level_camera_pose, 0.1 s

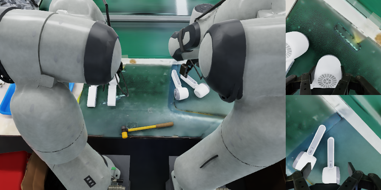R 222 802 551, 8 100 -3, 75 -4 66, 86. L -166 855 548, 8 100 4, 83 -9 55, 59. Camera 907, -1 88 47, 100 2 0
R555700388508600497575496566086 L459714387508600504583491555059

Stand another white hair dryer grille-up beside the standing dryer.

L459717387506599508583490555019
